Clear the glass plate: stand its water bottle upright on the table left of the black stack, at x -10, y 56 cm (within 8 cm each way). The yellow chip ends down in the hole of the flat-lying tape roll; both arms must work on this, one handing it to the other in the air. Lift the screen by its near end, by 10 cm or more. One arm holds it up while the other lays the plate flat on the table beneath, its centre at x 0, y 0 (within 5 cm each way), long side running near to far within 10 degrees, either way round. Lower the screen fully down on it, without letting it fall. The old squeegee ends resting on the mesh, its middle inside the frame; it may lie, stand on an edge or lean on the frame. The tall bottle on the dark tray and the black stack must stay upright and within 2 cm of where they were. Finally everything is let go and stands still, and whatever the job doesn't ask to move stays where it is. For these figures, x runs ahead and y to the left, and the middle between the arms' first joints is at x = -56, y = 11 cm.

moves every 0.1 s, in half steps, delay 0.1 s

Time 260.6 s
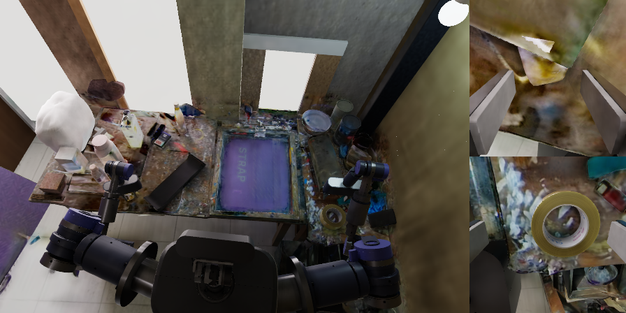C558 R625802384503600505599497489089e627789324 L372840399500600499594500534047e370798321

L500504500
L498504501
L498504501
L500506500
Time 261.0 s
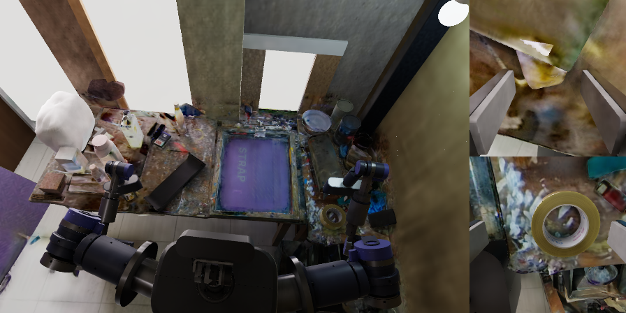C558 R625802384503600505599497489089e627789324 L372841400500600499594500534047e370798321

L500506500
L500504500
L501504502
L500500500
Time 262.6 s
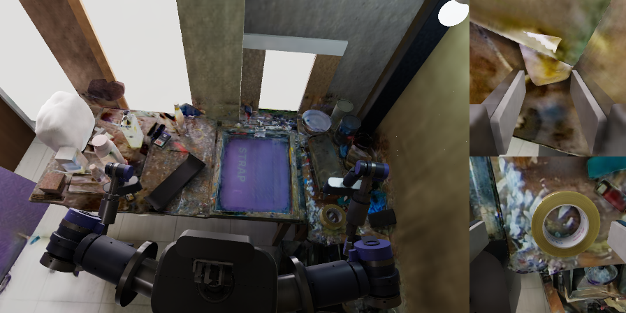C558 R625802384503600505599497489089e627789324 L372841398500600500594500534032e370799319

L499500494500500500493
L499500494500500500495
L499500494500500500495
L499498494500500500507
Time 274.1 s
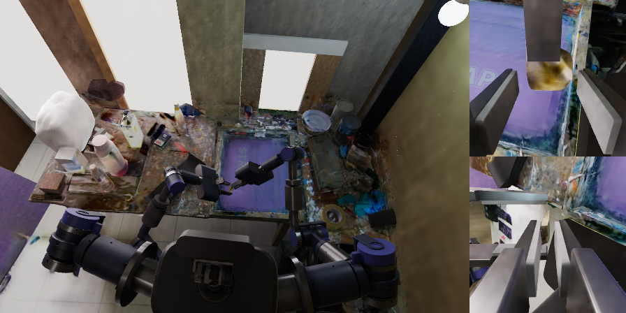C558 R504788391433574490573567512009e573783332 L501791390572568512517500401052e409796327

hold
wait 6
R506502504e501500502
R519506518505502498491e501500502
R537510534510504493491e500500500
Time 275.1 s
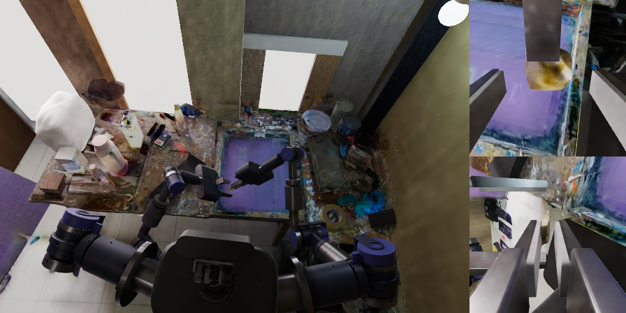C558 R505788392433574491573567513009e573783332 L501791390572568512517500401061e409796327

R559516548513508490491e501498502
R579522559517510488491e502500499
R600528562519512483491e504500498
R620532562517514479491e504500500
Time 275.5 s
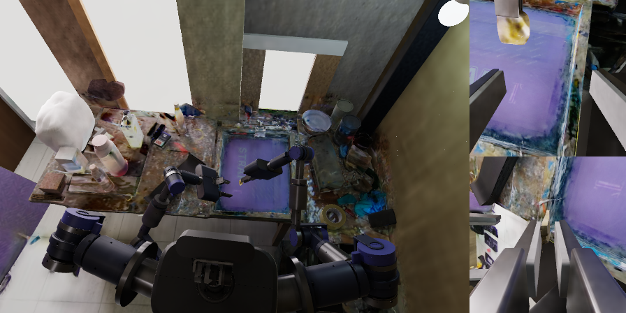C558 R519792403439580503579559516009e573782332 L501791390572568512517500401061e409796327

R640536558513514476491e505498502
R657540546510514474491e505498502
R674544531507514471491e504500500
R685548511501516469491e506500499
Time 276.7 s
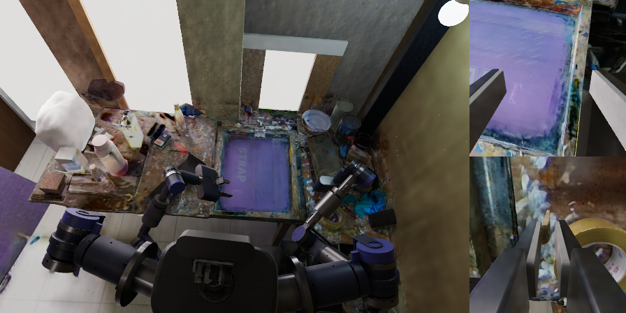C558 R620818391495600502600505495009e577783333 L501791390572568512517500401061e409796327

R561516422482506495491e506502499
R543510444487504495491e504500500
R525504467492504497491e503500501
R508502488e503500501
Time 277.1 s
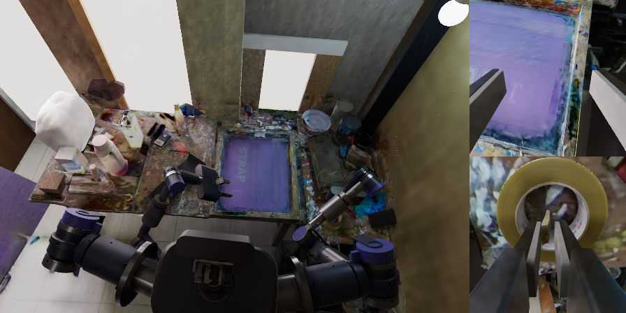C558 R632821377500600490600499491009e578783332 L501791390572568512517500401061e409796327

hold
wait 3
R502530499e497506488
R501588497e489516466
R496602495e486516460
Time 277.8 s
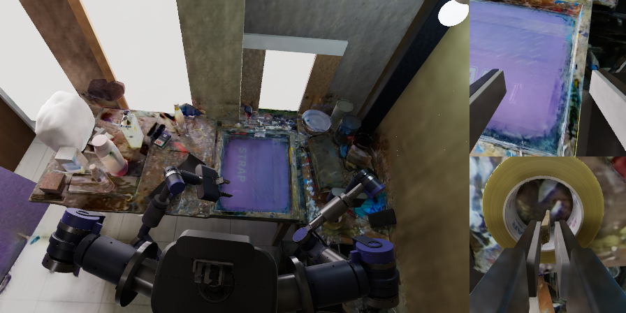C558 R634826376500599490599499490009e577784331 L501791390572568512517500401061e409796327

R496550495e494508481
R498510496
hold
hold
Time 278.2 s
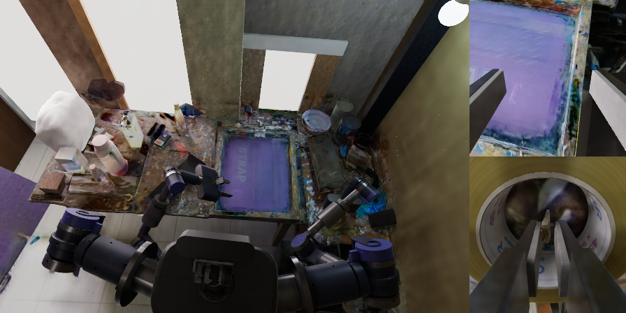C558 R633836375500599489600499490009e576786326 L501791390572568512517500401061e409796327

hold
R498500501498500501516
R500500500498500501515
R500500500500500500509
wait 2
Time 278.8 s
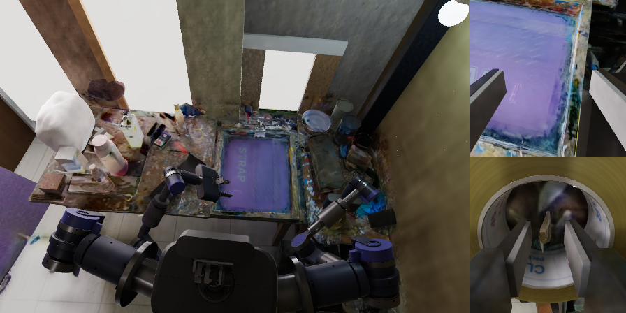C558 R633836375499599489600500490024e576786327 L501791390572568512517500401061e409796327

hold
R501452502
R501404502
R493386508500500500528
R483388510500500500528e531486541
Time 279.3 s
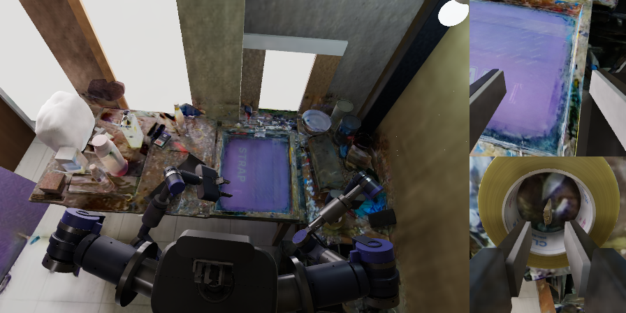C558 R632824375499599488600500490032e578784330 L501791390572568512517500401061e409796327

R489436509502500499511e526496519
R500482504
hold
hold
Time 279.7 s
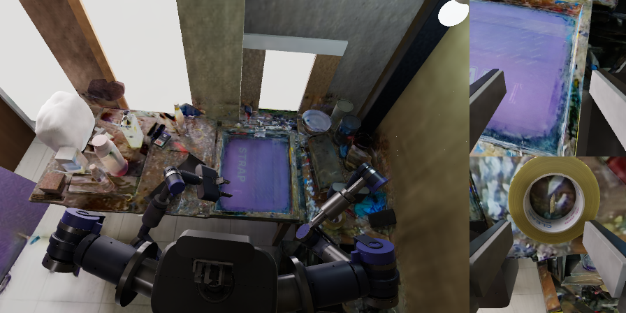C558 R631812377500599489600499490052e581783335 L501791390572568512517500401061e408796328

L479508516498494505500e494500507
L417526555493480514500e473500523
L335546601487462525500e446500542
L255550633483442536500e423496559
L189534638481426540500e404490570
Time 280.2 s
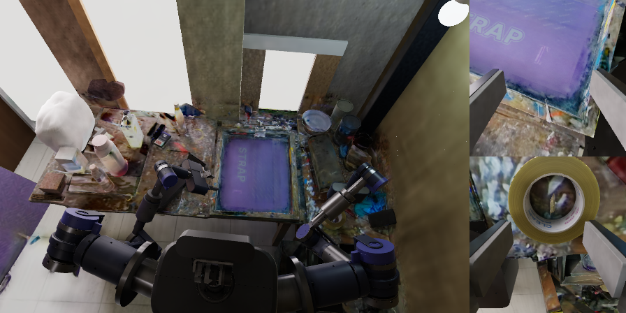C558 R631812377500599489600499490052e581783335 L477798404558579520537496407061e402795333

L306512576488454523500e440492542
L293492556487448519500e438486543
L179474557478414525500e403474563
L277474537488440517500e431480542
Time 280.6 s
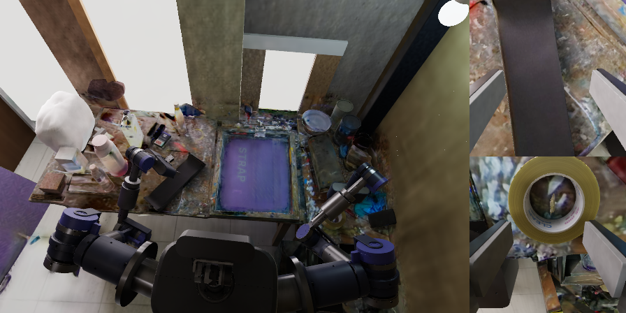C558 R631812377500599489600499490052e581783335 L422800422528591529576497435061e386793344

L297460506490442511500e435476536
L223438475483414512500e409462547
L223424450485408507500e403456544
L287430436489422500500e421460534
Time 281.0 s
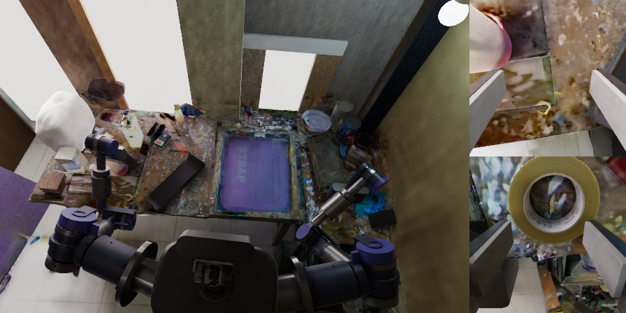C558 R631812377500599489600499490052e581783335 L368790422503596527599501487061e369787353

L351444438493440499500e439466525
L418466458497464497500e464480512
L471486485499486498500e485492505
L495496498
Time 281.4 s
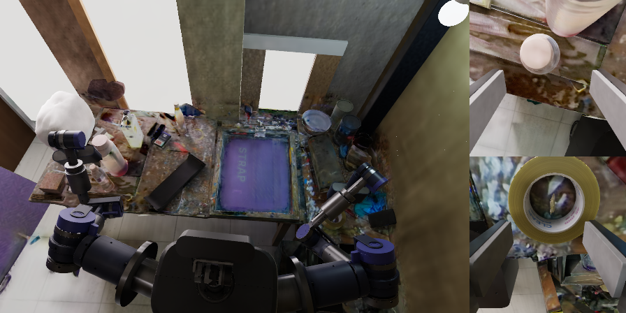C558 R631812377500599489600499490052e581783335 L341780411494598521597500524061e357781358

hold
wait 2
L497512503
L494524507
L493526508
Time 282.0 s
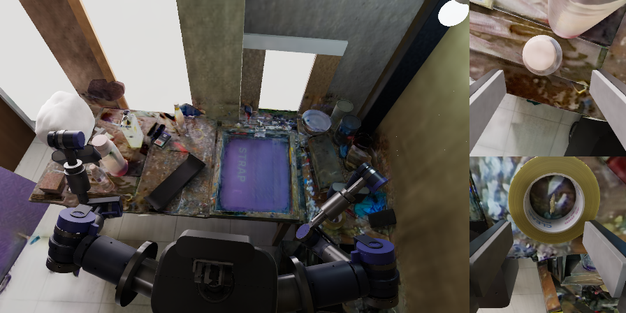C558 R631812377500599489600499490052e581783335 L340781412494597522597500525061e356781357

L493526508
L494528507
L494528507
L496518506
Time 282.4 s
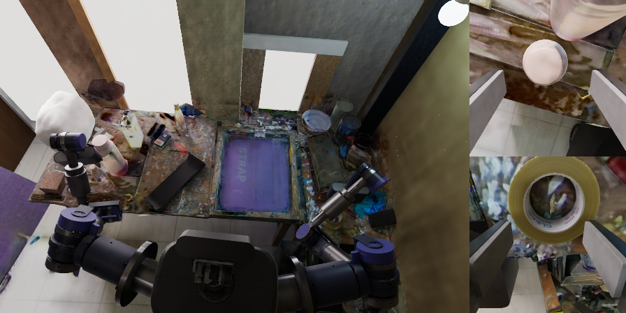C558 R631812377500599489600499490052e581783335 L339786414494597522597500525061e356783353

L496516506
L496516506
L497516503
L497514503
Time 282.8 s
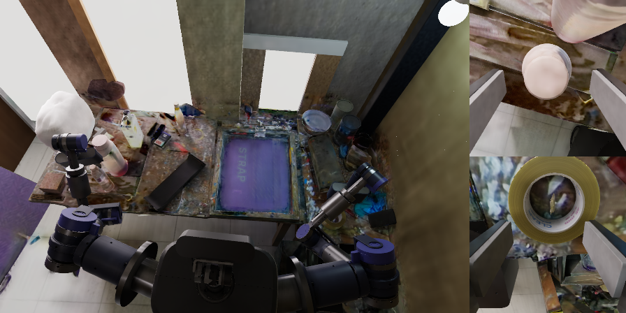C558 R631812377500599489600499490052e581783335 L338790415494597522597500525061e356784351

L497512503
L497510503
L497508503
L498508501
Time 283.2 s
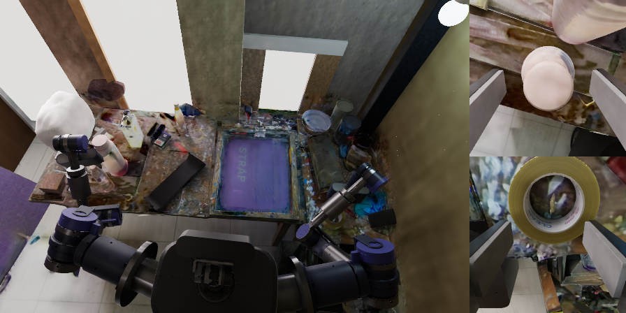C558 R631812377500599489600499490052e581783335 L337792416494597522597500525061e356785350

L500504500500500500460
L500502500500500500460
L500500500500500500469
L500500500500500500474
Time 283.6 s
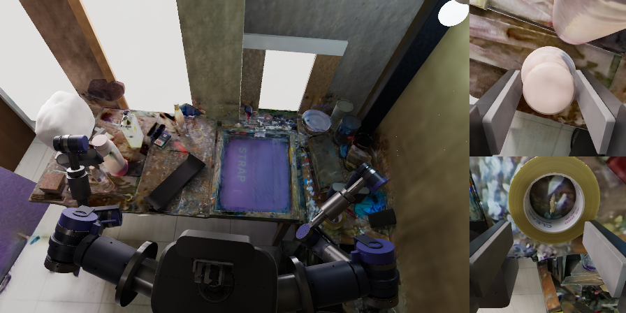C558 R631812377500599489600499490052e581783335 L337793416494597522597500525038e356786349

L500500500500500500474
L500500500500500500474
L499488498
L501476497
L504456485
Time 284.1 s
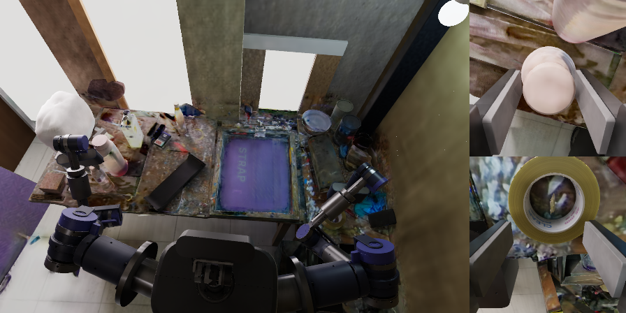C558 R631812377500599489600499490052e581783335 L337792415494598521597500525038e356785350

L506440475
L502462486
L499488498
hold
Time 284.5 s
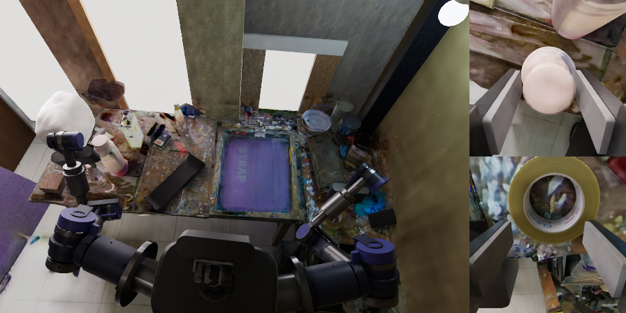C558 R631812377500599489600499490052e581783335 L338783412494598521597500525038e356782355

hold
L525506511e512502503
L584520537497500499490e543506513
L654530560e581508523
L703530566e605506527
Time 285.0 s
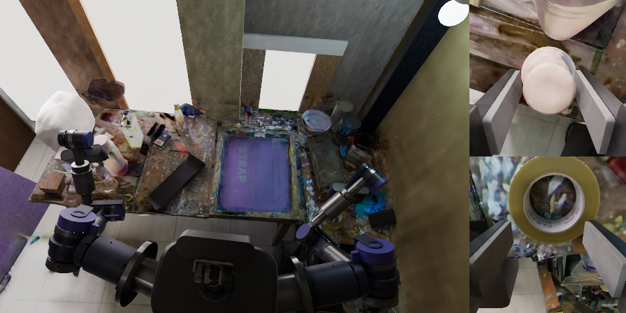C558 R631812377500599489600499490052e581783335 L350786417494598520596500526038e362783357

L721524556e611502527
L700512539501504502490e599496521
L627502519e563496513
L553500507e526498504
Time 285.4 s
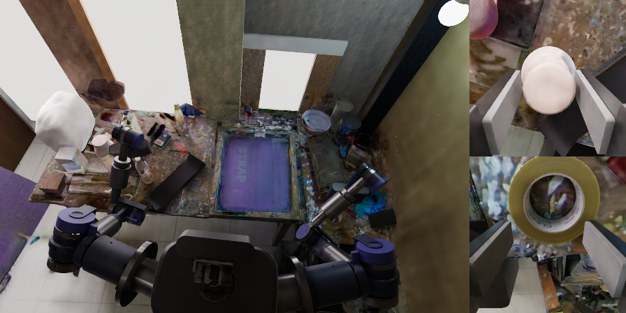C558 R631812377500599489600499490052e581783335 L392791427494598520597501525037e382783361

L510500502
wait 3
L500504500
L500508500
L500512500
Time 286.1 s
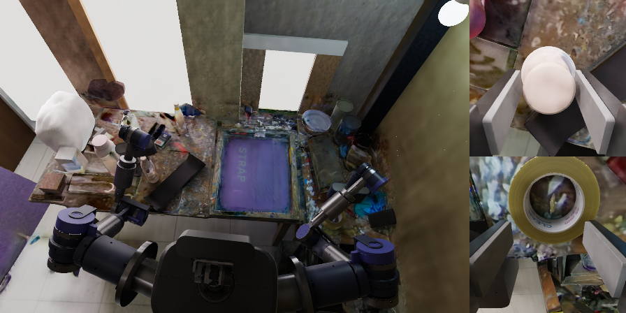C558 R631812377500599489600499490052e581783335 L396791428494598521597501524037e384783362

L500514500
L499512498
L499512498
L500510500
